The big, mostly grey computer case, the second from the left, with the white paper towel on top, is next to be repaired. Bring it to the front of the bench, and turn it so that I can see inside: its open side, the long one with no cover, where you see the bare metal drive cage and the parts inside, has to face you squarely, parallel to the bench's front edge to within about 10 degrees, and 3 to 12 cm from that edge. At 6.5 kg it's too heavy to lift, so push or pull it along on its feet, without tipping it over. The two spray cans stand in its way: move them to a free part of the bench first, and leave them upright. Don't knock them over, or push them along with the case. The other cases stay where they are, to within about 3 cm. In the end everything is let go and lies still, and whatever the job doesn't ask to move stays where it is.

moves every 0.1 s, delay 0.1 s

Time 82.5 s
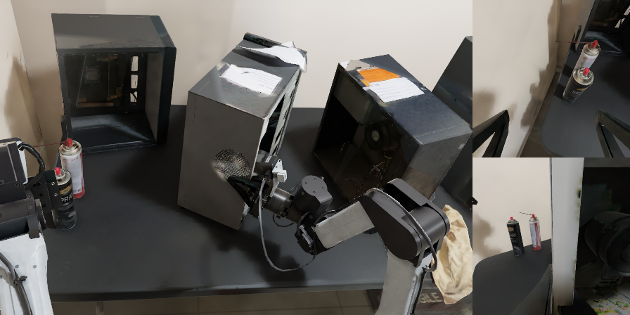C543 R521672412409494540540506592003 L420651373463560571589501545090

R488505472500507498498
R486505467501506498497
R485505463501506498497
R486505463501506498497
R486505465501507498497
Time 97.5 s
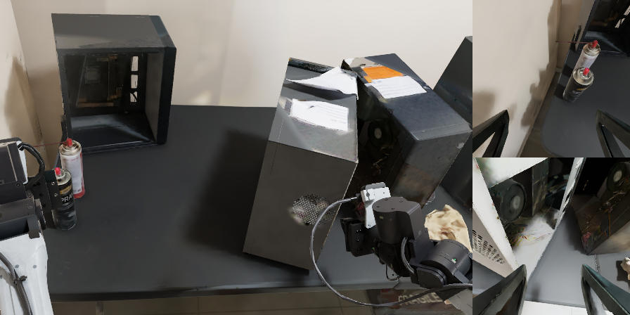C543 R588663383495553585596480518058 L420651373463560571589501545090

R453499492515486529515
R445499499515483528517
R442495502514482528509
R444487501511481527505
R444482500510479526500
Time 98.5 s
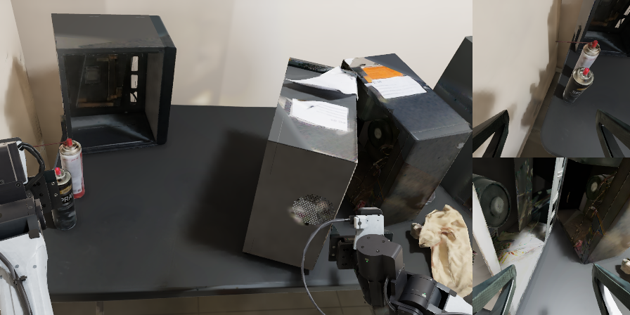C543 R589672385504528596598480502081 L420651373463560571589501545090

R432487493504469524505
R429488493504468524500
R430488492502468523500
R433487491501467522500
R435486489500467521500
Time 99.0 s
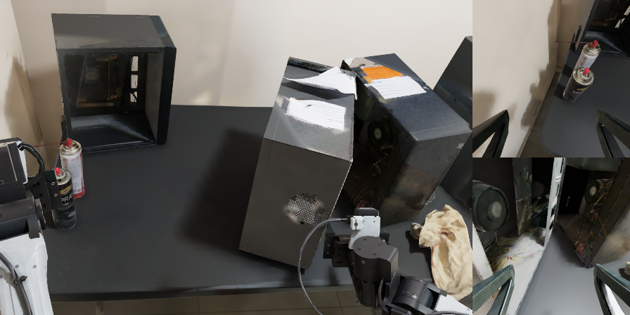C543 R587672387504524597598482500085 L420651373463560571589501545090

R437486489500468521500
R437487488500468521500
R437487488500468521500
R437487488500468521500
R437487488500468521500
R437487488499468521500
R437487488499468521500
R437487488499467521500
R437487488499467521500
R437487488499467521500
R437487488499467521500
R437487488499467521500
R437487488499467521500
R437487488499467521500
R437487488499467521500
R433487489499466521500
R430487490499465521500
R425487492499464521500
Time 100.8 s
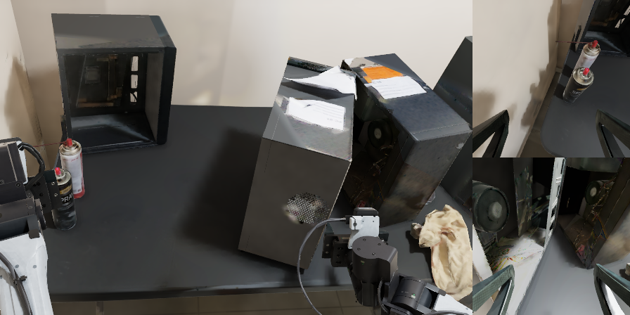C543 R586672387504523597598482500085 L420651373463560571589501545090

R426487491499464521500
R424486491499463521500
R428485489499464521500
R424485490499462521500
R426485489499463521500
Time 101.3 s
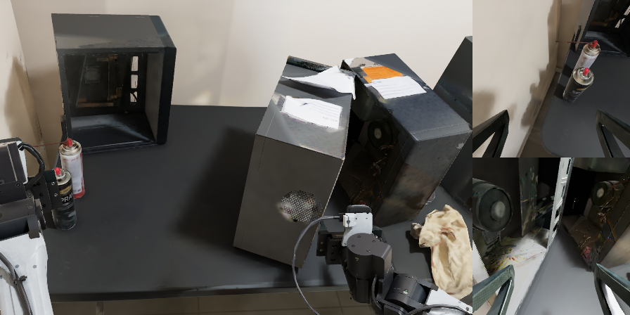C543 R583672389502523597598482503085 L420651373463560571589501545090

R428484488499463521500
R424483488499462521500
R427483487499463521500
R428483486499464521500
R425482487499462521500
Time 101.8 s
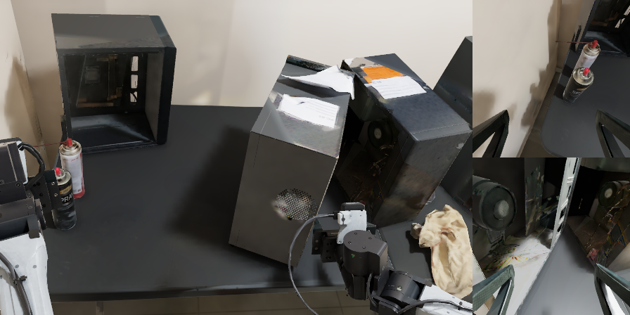C543 R580673390498524597598482506085 L420651373463560571589501545090

R427482486499463521500
R428481486499463521500
R430480484500464521500
R426479485500463521500
R426479485500464521500
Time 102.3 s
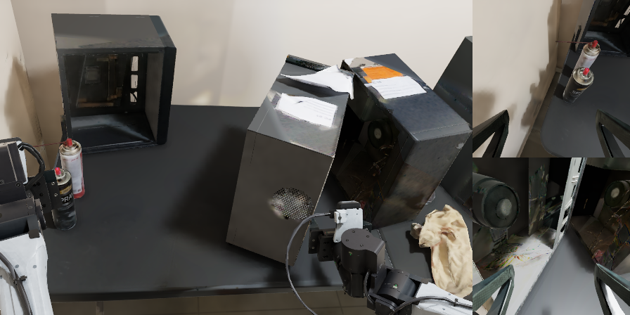C543 R578674391496525597598483509085 L420651373463560571589501545090

R428479484499464521500
R431478483500464521500
R427477485500463521500
R426477484500463521500
R428476484500464521500
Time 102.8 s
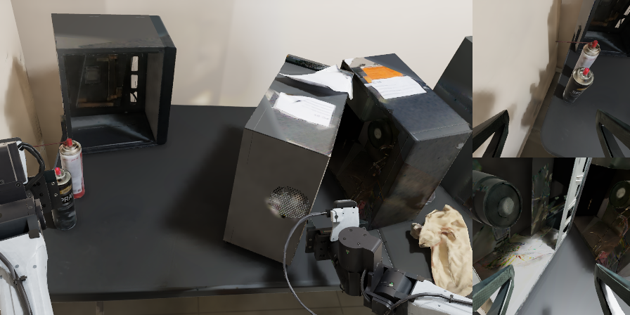C543 R576675393494526596598483511085 L420651373463560571589501545090

R430475482500465521500
R432474482500465521500
R432474482500465521500
R432474482500465521500
R432474482500465521500
R432474481500466521500
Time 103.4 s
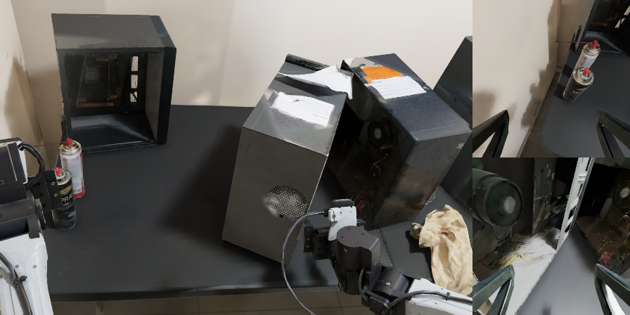C543 R575675393493526596598483512085 L420651373463560571589501545090

R432474481500466521500
R433474482500466521500
R433474481500466521500
R433474481500466521500
R433474481500466521500
R500500500500500500500
hold
R493500498500497502500
R472497495500487509500
R462496495499482512500
R458496495499479514500
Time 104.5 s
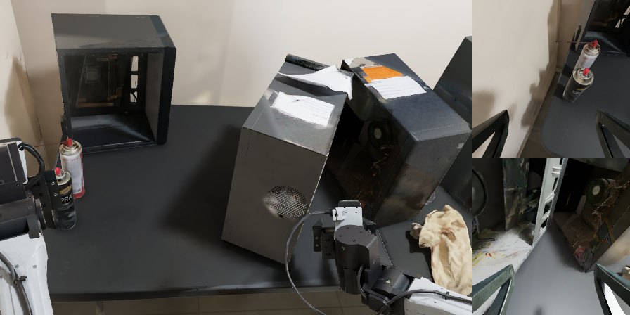C543 R585676394512525596596471496085 L420651373463560571589501545090

R456496495499478514500
R458496496499479514500
R461497497499481514500
R468498498499483512500
R474499498498486509500
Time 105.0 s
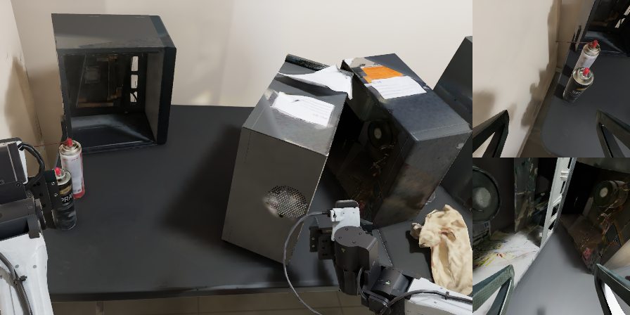C543 R581675393505525597597476501085 L420651373463560571589501545090

R478501498498488506500
R482504498497490503500
R486504498497492502500
R491503498498494501500
R494502499498495500500
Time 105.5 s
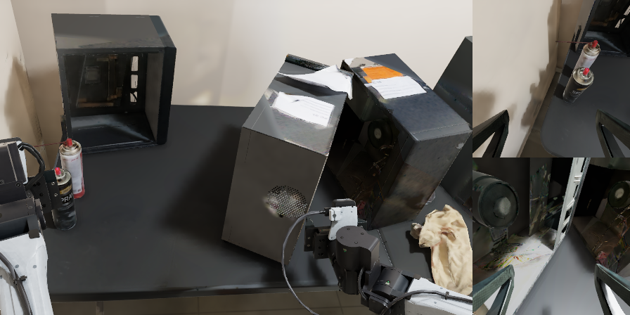C543 R576675393495525597598483510085 L420651373463560571589501545090

R497502499499497499500
R498502500
R498503500
R498502500
hold
R498501499
hold
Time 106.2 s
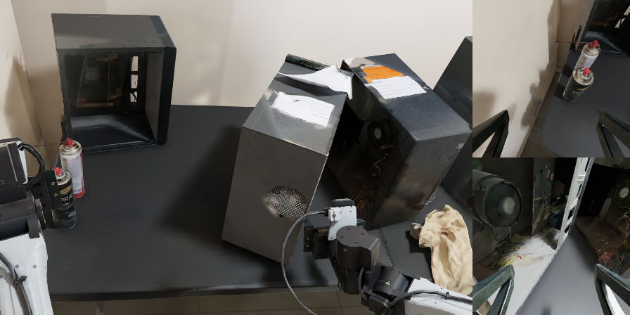C543 R575675393493526596598483511085 L420651373463560571589501545090

hold
hold
hold
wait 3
R501499496499500502500
R503497492498500504500
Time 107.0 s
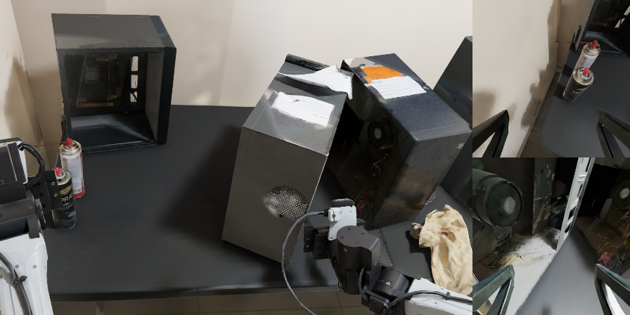C543 R575675393493526596598482512085 L420651373463560571589501545090

R506495487496500506500
R510492483495501508500
R515489483495503510500
R517489483494505510500
R517490485495502508500
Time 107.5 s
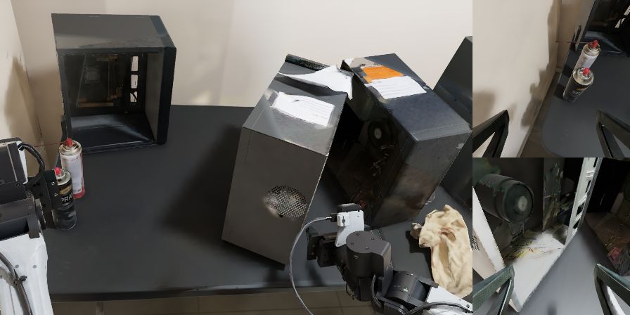C543 R575673387483529594598492520085 L420651373463560571589501545090

R515492486495498505500
R513491490497494503500
R509490494498490502500
R506490497499489500500
R502490497500486499500
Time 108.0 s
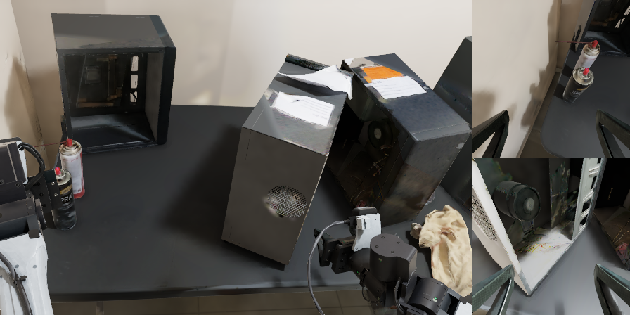C543 R578670382471532590595501530085 L420651373463560571589501545090

R497488495502484500500
R496486495503483501500
R492486494504481502500
R490486494505479502500
R487486494507479504500
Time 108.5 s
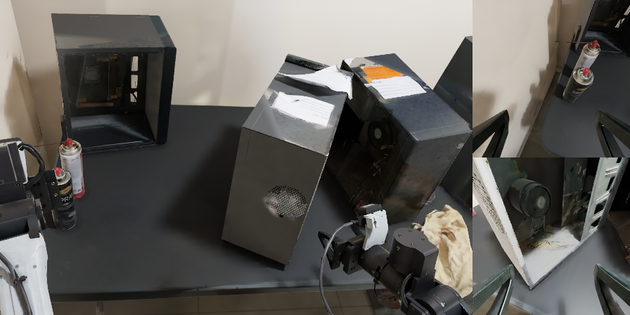C543 R578670381456533583589502546085 L420651373463560571589501545090

R486485494509479505500
R484487495510479506495
R486491497510480505495
R487494498509481505495
R488493498509482505500
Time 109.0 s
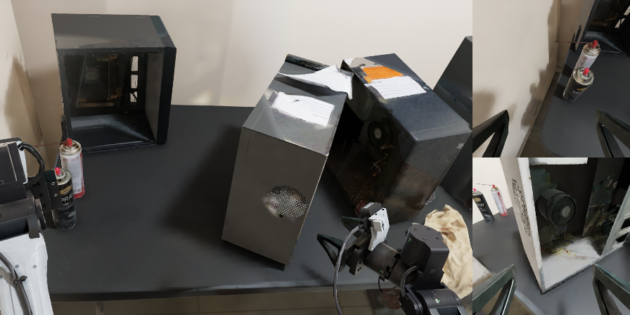C543 R574667379434525571574504567081 L420651373463560571589501545090

R490492499509485505500
R492492499509488504500
R496494501507493503500
R500495503505498501500
R503497505503501500500
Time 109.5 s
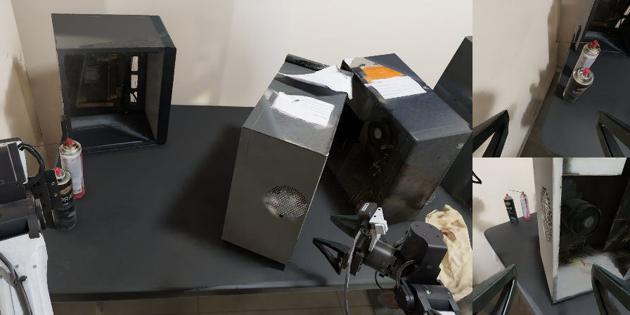C543 R570666377420516558559502581080 L420651373463560571589501545090

R505499507502504500500
R506500508501505500500
R506501508501506500500
R506502508500505500500
R505503507499505500500
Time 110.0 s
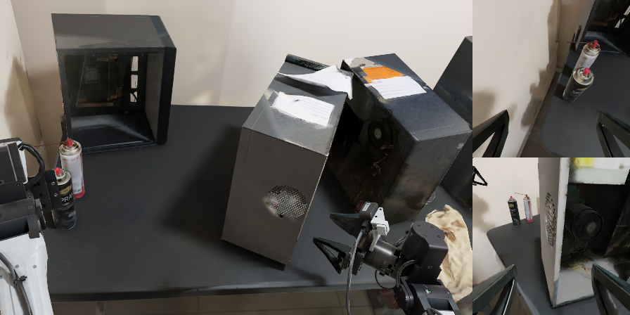C543 R570665377419514557557500582080 L420651373463560571589501545090

R504502505499504500500
R502502503
R501501501
hold
hold
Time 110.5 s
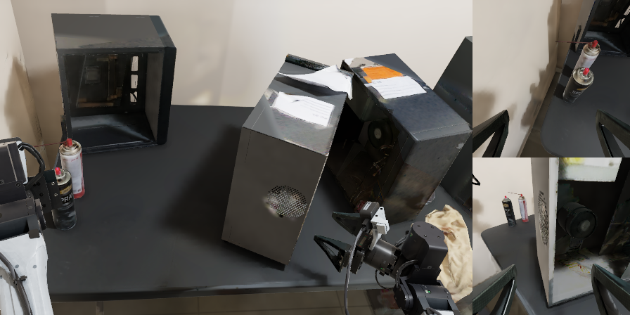C543 R571665379421514560560500580080 L420651373463560571589501545090

hold
hold
R496500501500497501495
R494501503501495502495
R490501506501493504491
R487501507502490505493
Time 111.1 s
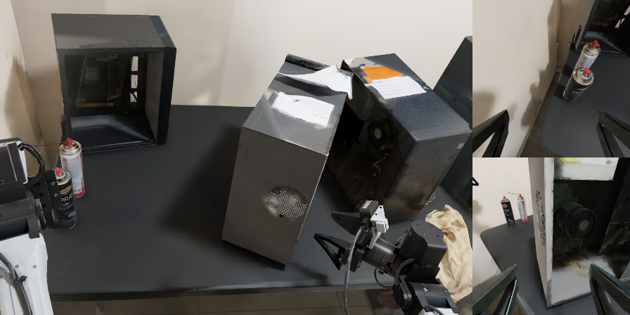C543 R571666380421514560560502580074 L420651373463560571589501545090

R483496505505488506490
R481492505507487507494
R480488504508487507491
R479486504509488507494
R478486503509490507491
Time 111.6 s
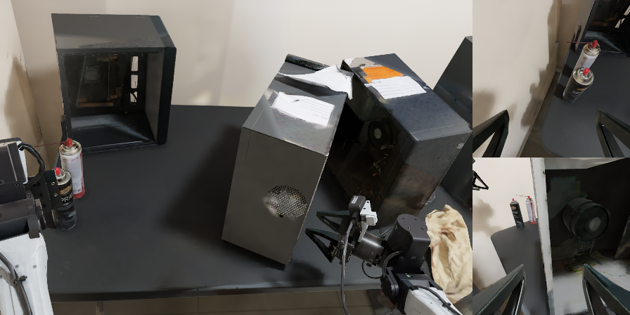C543 R566670385414510550551508586060 L420651373463560571589501545090

R478486502509491507494
R479486503509493506492
R481486505508495506495
R486487504508496505500
R489487504507498504494
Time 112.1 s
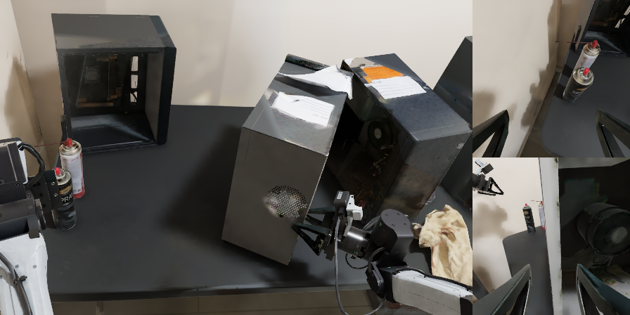C543 R557670386409504540540510591048 L420651373463560571589501545090

R491487504507498504494
R490488504506498503500
R490490506504498503500
R492489505504499502500
R492488506505499503500
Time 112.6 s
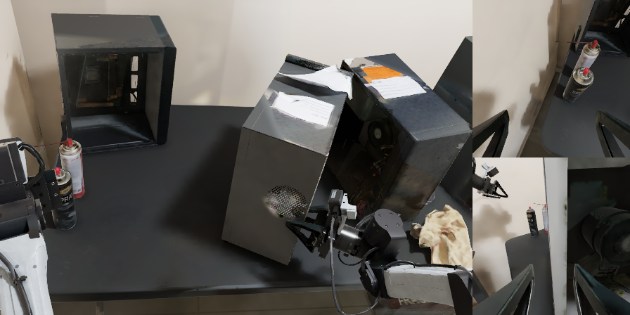C543 R554670387407501537537509592043 L420651373463560571589501545090

R491487506505499503500
R492489506505499503500
R494488506505500502500
R497487505505500502500
R497488505505500501460
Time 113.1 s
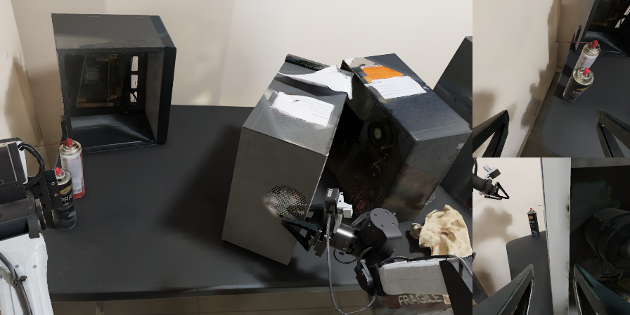C543 R552670388407499536536509593043 L420651373463560571589501545090

R497489504504500501460
R497490504504500501479
R498491504
R498491504
R498491504
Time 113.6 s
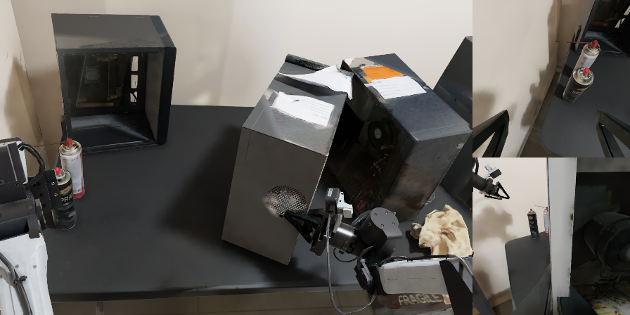C543 R552670388407499536536506593003 L420651373463560571589501545090

R498491504
R498491504
R498491504
R498491504
R498491504
R498491504
R498491504
R498491504
R495492502
R492493500
R488494498
R485495495501499501498
R481497492500499501498
R478499489500500500498
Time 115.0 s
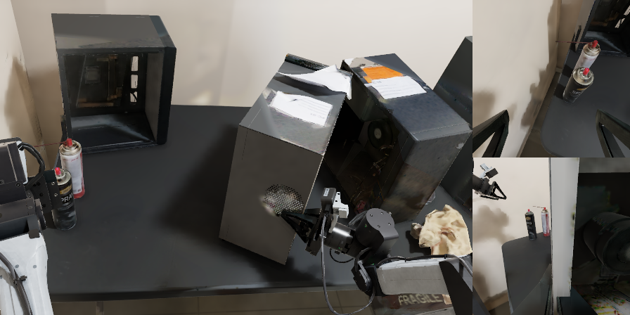C543 R550670388408498539539506592003 L420651373463560571589501545090

R476499494500506500498
R476500499500512500498
R475500503500516501498
R477500506501519501498
R478500508501520501498
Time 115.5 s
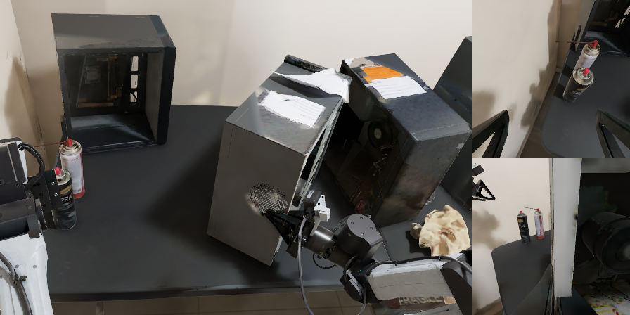C543 R540670388413498550550506587003 L420651373463560571589501545090

R479500508501520500497
R480500506501519500497
R482501505501520500497
R484501505501520500497
R485501505501520500497
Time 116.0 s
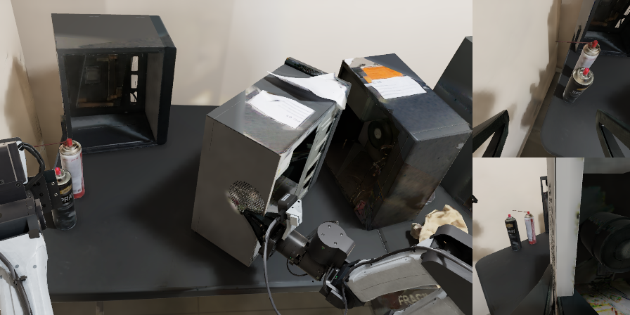C543 R528670387422498562562506578004 L420651373463560571589501545090

R487501505501521500497
R487501505501521499497
R488501505501521499497
R489501504501521499497
R489501504501521499497
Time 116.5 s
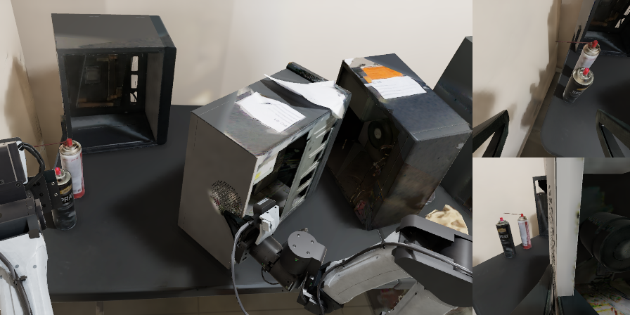C543 R517670385431497572572506569004 L420651373463560571589501545090

R490501504501521499497
R490501504501521499497
R491501503501521499497
R498501504501519499497
R501501504500518498497
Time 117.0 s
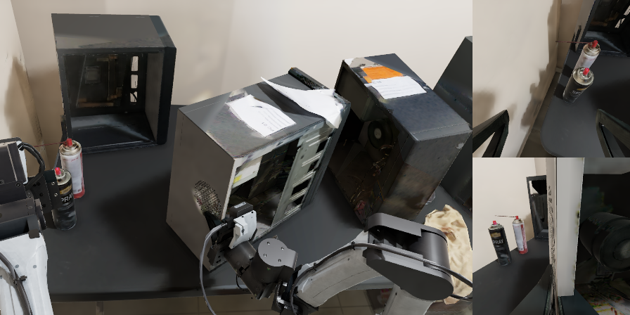C543 R508670384440496580580506560004 L420651373463560571589501545090

R503501505500517498497
R502501505500517498497
R503501504501517498497
R504501504501516498497
R505501504501516498497
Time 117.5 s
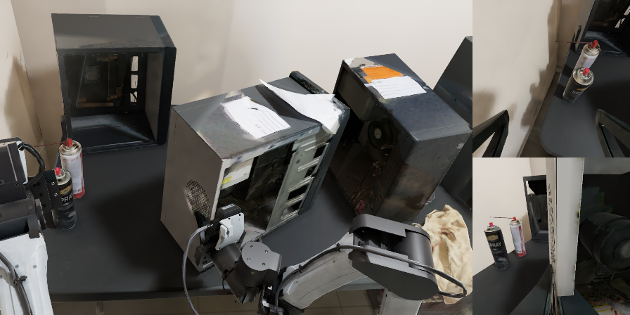C543 R503670383445496583583506555004 L420651373463560571589501545090

R505501504500516498497
R505501504500516498497
R507501504500515498497
R510501504500514498497
R512501504500513498497
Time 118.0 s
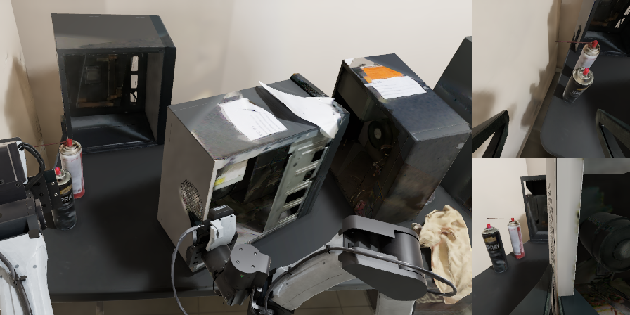C543 R500670383449495586585506552004 L420651373463560571589501545090

R513501504500512498497
R513501505500512498497
R513501504500512498497
R513501504500512498497
R513501504500512498497
R511501503500512498497
R508501502500511498497
R504501501501510498497
R501501499501508498497
R497501498501507498497
R494501496501505498497
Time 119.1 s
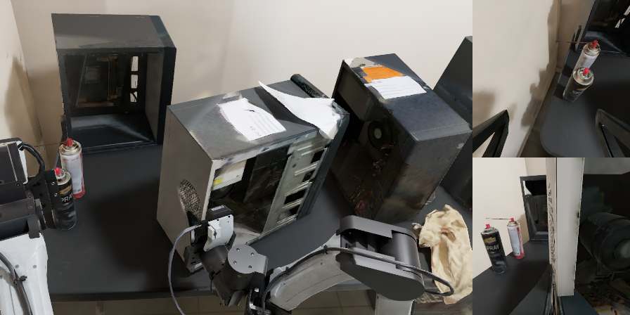C543 R499670383450495586586506551004 L420651373463560571589501545090

R489501495501507498497
R484502493501508498497
R479502492501511498497
R478502490500512498497
R477502489500513498497
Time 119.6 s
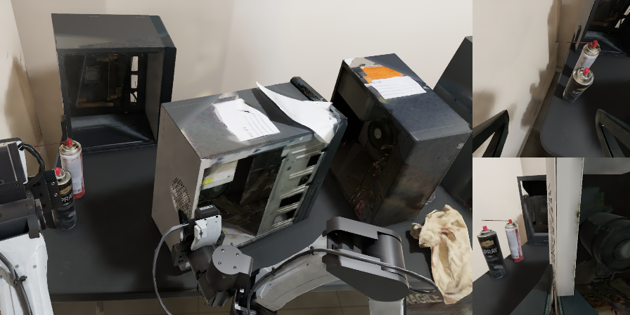C543 R493671383455495589589506545004 L420651373463560571589501545090

R479502489500513497497
R479503489500514497497
R480503489500515497497
R481503491499516497497
R482503492499516497497
